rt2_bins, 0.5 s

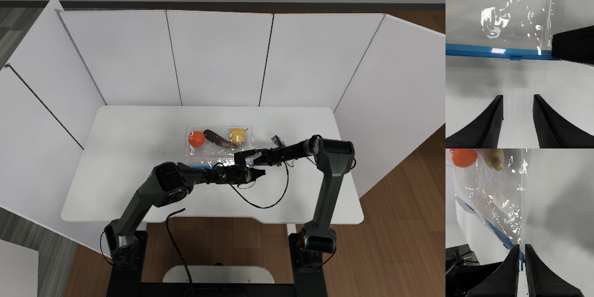R 354 -159 39, 1 83 -55, 12 -55 -83, 4. L 291 -116 34, 41 -24 -88, 5 -96 28, 29. Camera -177 -16 979, 54 0 -84, 1 -100 0

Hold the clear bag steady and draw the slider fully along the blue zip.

0 128 128 127 128 129 127 255 143 128 119 128 128 124 184
